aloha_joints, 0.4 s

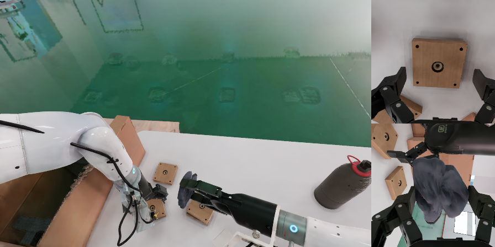R joints 62 -66 -65 48 -29 -53 -121, 413 141 176, 22 95 -22, 4 22 98, 73. L joints -106 53 112 -73 89 61 19, 377 281 35, 0 0 -100, -57 82 0, 94. Camera 215 31 712, 61 24 -75, 24 -96 -12
[-1.852, 0.931, 1.952, -1.273, 1.555, 1.065, 0.335, 0.99, 1.088, -1.143, -1.127, 0.831, -0.514, -0.924, -2.121, 0.78]

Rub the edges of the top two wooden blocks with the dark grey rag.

[-1.829, 0.939, 1.951, -1.255, 1.562, 1.051, 0.374, 1.00, 1.088, -1.143, -1.127, 0.831, -0.514, -0.924, -2.121, 0.35]
